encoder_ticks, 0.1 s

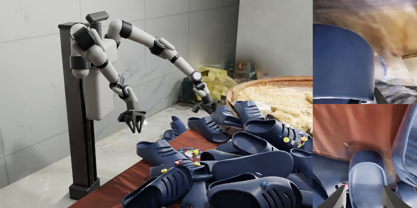R joints -96 50 -128 -126 -49 31 -67, 303 -229 149, 36 -49 -79, 51 81 -27, 29. L joints -60 33 -85 -44 -37 -16 -21, 546 339 45, 41 6 -91, -66 71 -25, 10. Camera 934 -1642 844, -33 88 -34, 94 35 0
960,2616,596,610,1487,2405,1286,29,1364,2422,1078,1548,1632,1862,1808,10

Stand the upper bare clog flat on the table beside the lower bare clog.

960,2616,596,610,1487,2405,1286,30,1364,2424,1076,1543,1633,1866,1809,0
